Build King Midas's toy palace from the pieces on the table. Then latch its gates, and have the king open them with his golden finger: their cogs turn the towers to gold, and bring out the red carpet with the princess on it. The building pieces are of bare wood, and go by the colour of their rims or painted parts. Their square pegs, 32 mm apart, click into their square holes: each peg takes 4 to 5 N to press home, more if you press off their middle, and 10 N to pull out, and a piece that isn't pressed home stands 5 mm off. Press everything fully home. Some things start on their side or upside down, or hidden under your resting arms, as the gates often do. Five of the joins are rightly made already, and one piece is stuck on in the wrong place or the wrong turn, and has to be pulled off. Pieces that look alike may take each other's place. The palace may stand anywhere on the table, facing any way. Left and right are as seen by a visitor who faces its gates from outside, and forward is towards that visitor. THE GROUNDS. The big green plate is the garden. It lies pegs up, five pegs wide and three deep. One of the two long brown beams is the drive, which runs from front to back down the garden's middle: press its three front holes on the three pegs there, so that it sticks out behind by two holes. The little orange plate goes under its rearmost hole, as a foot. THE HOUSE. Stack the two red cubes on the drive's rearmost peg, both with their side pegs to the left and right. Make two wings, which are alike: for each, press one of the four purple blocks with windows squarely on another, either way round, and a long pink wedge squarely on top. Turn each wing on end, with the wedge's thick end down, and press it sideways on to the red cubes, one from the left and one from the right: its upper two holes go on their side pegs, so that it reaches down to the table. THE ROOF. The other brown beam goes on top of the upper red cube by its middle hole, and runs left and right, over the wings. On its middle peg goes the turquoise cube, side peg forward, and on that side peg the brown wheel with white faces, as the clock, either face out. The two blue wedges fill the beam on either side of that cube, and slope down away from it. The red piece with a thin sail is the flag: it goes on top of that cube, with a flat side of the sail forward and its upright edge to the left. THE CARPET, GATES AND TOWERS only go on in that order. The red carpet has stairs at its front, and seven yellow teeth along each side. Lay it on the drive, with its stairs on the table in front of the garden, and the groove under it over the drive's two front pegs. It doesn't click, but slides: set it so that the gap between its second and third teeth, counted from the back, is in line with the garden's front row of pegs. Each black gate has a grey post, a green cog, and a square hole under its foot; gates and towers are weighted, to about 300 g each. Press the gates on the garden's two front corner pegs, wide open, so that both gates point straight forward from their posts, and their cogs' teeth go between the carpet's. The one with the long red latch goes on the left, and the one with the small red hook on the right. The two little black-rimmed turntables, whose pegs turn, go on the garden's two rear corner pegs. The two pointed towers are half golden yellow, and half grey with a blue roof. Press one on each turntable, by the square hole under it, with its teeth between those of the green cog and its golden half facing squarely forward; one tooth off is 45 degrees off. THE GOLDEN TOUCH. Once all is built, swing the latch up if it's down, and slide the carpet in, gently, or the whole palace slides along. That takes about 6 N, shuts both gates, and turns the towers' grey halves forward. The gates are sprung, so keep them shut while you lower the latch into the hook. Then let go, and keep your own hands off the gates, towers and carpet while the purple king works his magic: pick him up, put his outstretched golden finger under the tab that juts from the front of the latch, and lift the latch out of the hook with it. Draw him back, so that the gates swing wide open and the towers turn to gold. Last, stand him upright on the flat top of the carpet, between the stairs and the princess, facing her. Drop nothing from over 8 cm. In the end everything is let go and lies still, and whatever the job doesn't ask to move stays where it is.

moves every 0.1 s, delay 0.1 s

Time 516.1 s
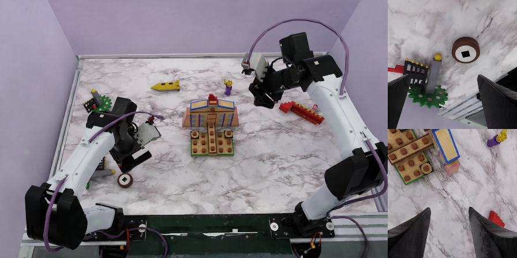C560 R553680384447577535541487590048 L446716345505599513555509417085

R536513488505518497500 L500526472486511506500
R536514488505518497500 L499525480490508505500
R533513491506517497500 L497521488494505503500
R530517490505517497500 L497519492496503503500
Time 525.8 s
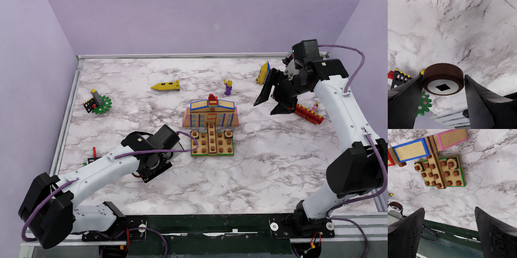C560 R558688381461586532585547476064 L461722342490593536556535425051

R485495503478520511500 L529487525530479485490
R486497503478520511500 L529486525529480484490
R486499501478520510500 L529486525528480482490
R486498502478520510500 L530485525528480481490
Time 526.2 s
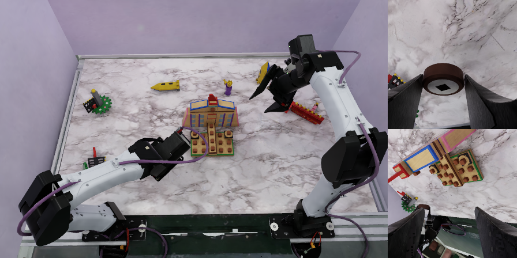C560 R555687385459588525573548452064 L469720346492584554569544442051

R487497504478520509500 L531485525527481479490
R487498504477521509500 L532486524527482478490
R487500504477521509500 L532486524526482477490
R487501503476521508500 L532485524525483476490
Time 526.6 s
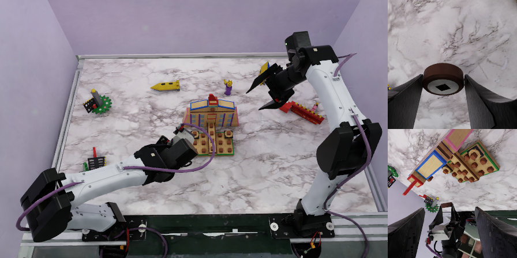C560 R552688388457588520558543431064 L476719349495572569581543461051

R487502503476521508500 L533483523524483474490
R487503504476521508500 L533482523524484473490
R487505504476521507500 L533481522524484472490
R486505504476520507500 L532481521523485471490
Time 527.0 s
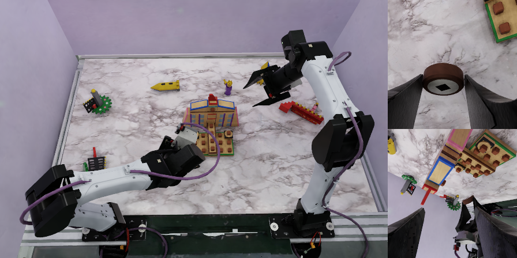C560 R550689392455588514539533414064 L484718353499560580591533476051

R486507504476520506500 L530480521522485470490
R485509504475520506500 L530479520521485469490
R482514503475520505500 L529478520521485468490
R481518503475520505500 L529478518520486468490
